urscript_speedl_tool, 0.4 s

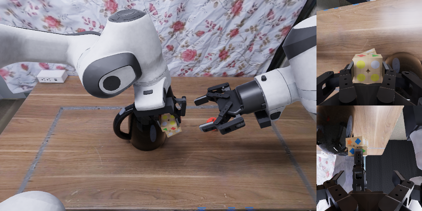R 120 375 332, -86 50 0, 0 1 -100, 85. L 40 440 361, 29 96 4, -96 28 8, 46. Camera 688, 1 72 70, 100 -2 0

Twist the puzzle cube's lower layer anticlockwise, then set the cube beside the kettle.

speedl(in_tool([0.033, -0.001, -0.102, 0.00, 0.00, 0.00]), a=5) # right
rq_move(0) # right
speedl(in_tool([-0.013, -0.018, 0.109, -0.24, 0.00, -0.28]), a=5) # left
rq_move(236) # left
